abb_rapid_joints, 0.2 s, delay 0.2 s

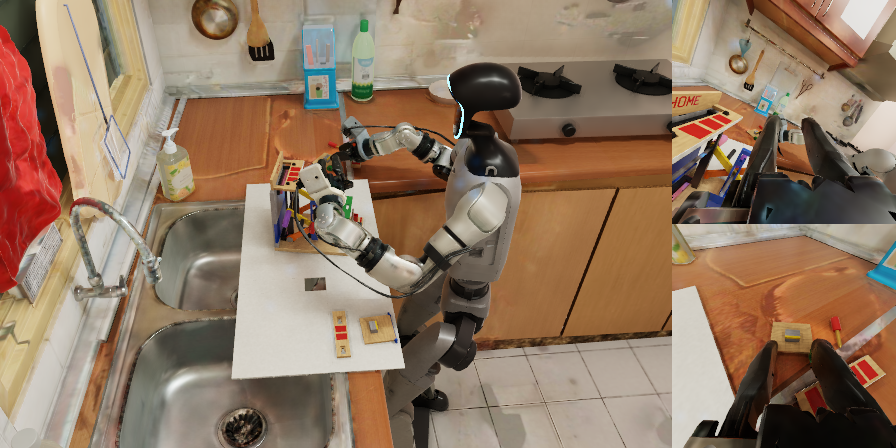R joints -15 -39 -16 -14 55 60 -35, 354 -311 42, 80 -34 -50, -39 -92 1, 36. L joints -43 30 -1 6 -73 50 -46, 326 14 233, 17 -95 25, -87 -3 48, 22. Camera 143 1033 919, 12 -76 -64, -99 -16 0
T_ROB_R: MoveAbsJ [-15.0,-38.7,-15.7,-13.5,54.6,60.2,-35.3], vmax, fine, tool0;
T_ROB_R: g_MoveTo 36.2;
T_ROB_L: MoveAbsJ [-42.7,30.4,-1.0,6.1,-73.1,50.1,-46.1], vmax, fine, tool0;
T_ROB_L: g_MoveTo 22.4;

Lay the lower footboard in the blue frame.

T_ROB_R: MoveAbsJ [-16.9,-39.1,-13.0,-7.2,51.1,55.4,-31.5], vmax, fine, tool0;
T_ROB_R: g_MoveTo 37.1;
T_ROB_L: g_MoveTo 22.7;
